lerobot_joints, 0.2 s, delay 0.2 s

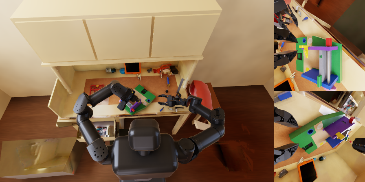R joints 102 -114 -74 -86 -21 -30 17, 513 -188 73, 42 78 -46, 76 -2 65, 47. L joints -94 34 -78 -98 -50 -66 -46, 468 15 180, 34 -35 -87, 72 69 1, 21. Camera -165 36 1249, 55 -2 -83, -5 -100 -1
{"right_j1.pos": 102.1, "right_j2.pos": -114.5, "right_j3.pos": -74.2, "right_j4.pos": -85.9, "right_j5.pos": -21.1, "right_j6.pos": -29.9, "right_j7.pos": 17.0, "right_grip.pos": 50, "left_j1.pos": -94.3, "left_j2.pos": 33.8, "left_j3.pos": -78.2, "left_j4.pos": -97.6, "left_j5.pos": -49.6, "left_j6.pos": -66.3, "left_j7.pos": -45.9, "left_grip.pos": 22}

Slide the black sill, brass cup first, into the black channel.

{"right_j1.pos": 93.6, "right_j2.pos": -115.2, "right_j3.pos": -73.2, "right_j4.pos": -88.8, "right_j5.pos": -13.9, "right_j6.pos": -20.8, "right_j7.pos": 34.4, "right_grip.pos": 51, "left_j1.pos": -94.3, "left_j2.pos": 33.8, "left_j3.pos": -78.2, "left_j4.pos": -97.6, "left_j5.pos": -49.6, "left_j6.pos": -66.3, "left_j7.pos": -45.9, "left_grip.pos": 24}
